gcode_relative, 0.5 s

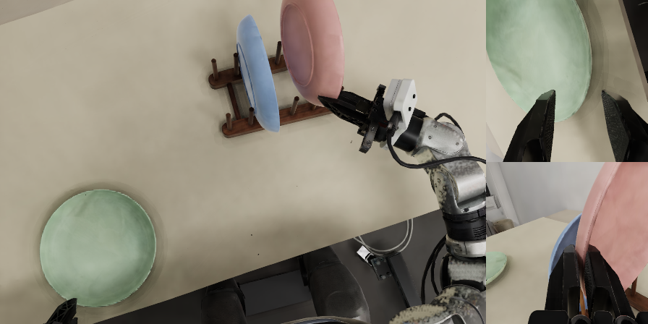R 334 -141 194, 65 76 2, 76 -64 -14, 5. L 143 303 60, 52 -26 -81, -74 33 -58, 31. Camera 147 31 836, 20 -6 -98, -27 -96 0

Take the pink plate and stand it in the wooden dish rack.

T1 G91 G1 X-0.7 Y-4.5 Z-40.3 A-0.5 B3.0 C-0.9 S0.0
T2 G91 G1 X0.0 Y0.0 Z0.0 A0.0 B0.0 C0.0 S31.3
